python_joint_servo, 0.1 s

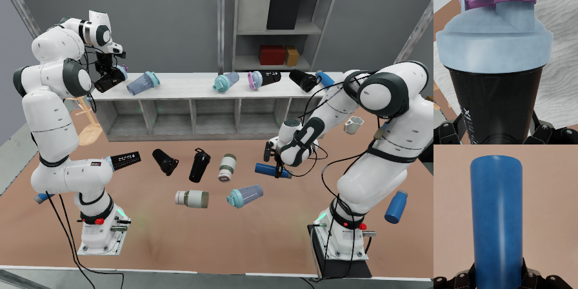R joints 25 3 11 -164 -3 166 -36, 276 -314 43, -1 -1 -100, 97 -26 0, 52. L joints 10 19 -6 -78 15 96 28, 644 647 390, -5 20 -98, -44 -88 -16, 77. Camera -441 -3 967, 71 2 -70, 2 -100 -1
right.servo_j([0.441, 0.051, 0.190, -2.860, -0.047, 2.896, -0.620])
right.gripper.move(0.052)
left.servo_j([0.169, 0.331, -0.111, -1.366, 0.255, 1.671, 0.495])
left.gripper.move(0.077)

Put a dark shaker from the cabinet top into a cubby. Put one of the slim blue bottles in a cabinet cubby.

right.servo_j([0.419, -0.096, 0.223, -2.835, -0.225, 2.691, -0.584])
right.gripper.move(0.011)
left.servo_j([0.201, 0.165, -0.128, -1.513, 0.157, 1.790, 0.515])
left.gripper.move(0.037)
